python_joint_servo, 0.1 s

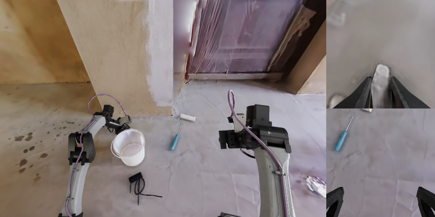R joints -12 74 92 -78 -7 -11, 280 -346 315, 52 2 -86, 3 -100 0, 90. L joints -2 155 133 -51 39 63, 565 181 14, 20 -64 -74, -95 -31 1, 23. Camera -74 -69 878, 69 1 -72, -1 -100 -2
right.servo_j([-0.207, 1.286, 1.599, -1.356, -0.125, -0.198])
right.gripper.move(0.090)
left.servo_j([-0.039, 2.713, 2.327, -0.887, 0.680, 1.108])
left.gripper.move(0.023)

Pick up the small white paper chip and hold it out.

left.servo_j([-0.038, 2.663, 2.362, -0.985, 0.680, 1.111])
left.gripper.move(0.018)
